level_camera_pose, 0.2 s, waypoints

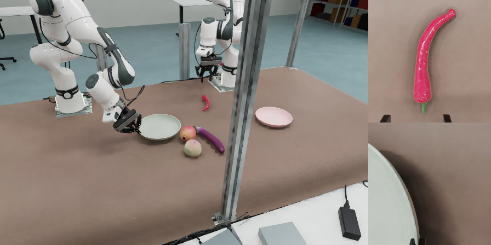R -225 729 1035, 42 88 23, -77 48 -42, 5. L 133 632 1441, 0 100 1, -97 0 -24, 51. Camera 775, 0 55 84, 100 0 0
R444682509542588523423548458005 L533658610500600501403500476051

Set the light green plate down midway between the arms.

R444685508542588523423548458000 L533658610500600500403500476051
